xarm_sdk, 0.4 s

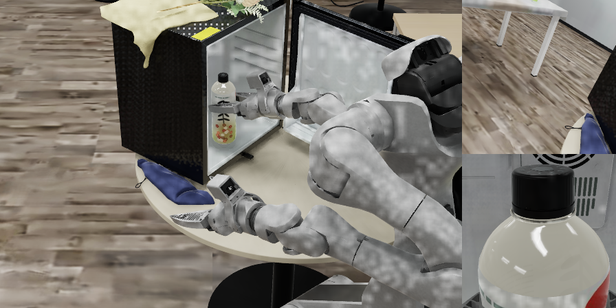R 785 -136 194, 92 18 -35, 19 -98 1, 80. L 352 270 294, 93 2 -37, 15 -94 30, 119. Camera -755 1019 1363, 65 -50 -58, -61 -79 0
right.set_servo_cartesian([784.6, -136.2, 193.8, 178.5, -69.5, 12.6])
right.set_gripper_position(563)
left.set_servo_cartesian([352.4, 270.0, 293.8, 140.6, -61.4, 44.6])
left.set_gripper_position(842)

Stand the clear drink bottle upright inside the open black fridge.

right.set_servo_cartesian([791.9, -133.9, 186.0, 179.5, -69.9, 11.7])
right.set_gripper_position(277)
